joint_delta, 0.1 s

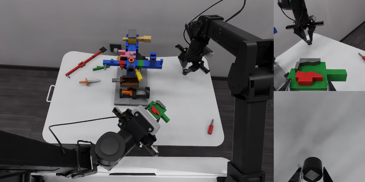R joints 9 138 113 -65 0 62, 460 -234 66, -1 0 -100, -80 -60 1, 23. L joints -75 94 26 57 -32 7, 195 -60 201, 72 -67 -19, -69 -70 -18, 44. Camera 0 -1 700, 48 -2 -88, 1 -100 3

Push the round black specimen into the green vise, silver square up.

R502494495501499500477 L500500500500500500456
